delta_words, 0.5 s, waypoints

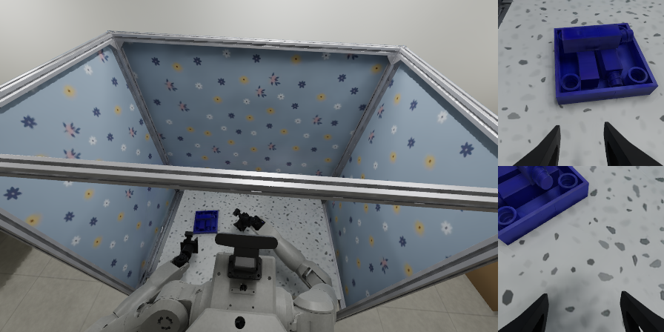R -48 1255 629, -58 70 41, 56 -2 83, 60. L -314 1239 498, 5 55 83, 100 0 -6, 36. Camera 1347, 2 74 67, 100 -2 0

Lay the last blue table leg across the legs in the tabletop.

R right 191 down 22 near 46 tipaway 1 cw 35 tipleft 2 open 1 L right 0 close 1
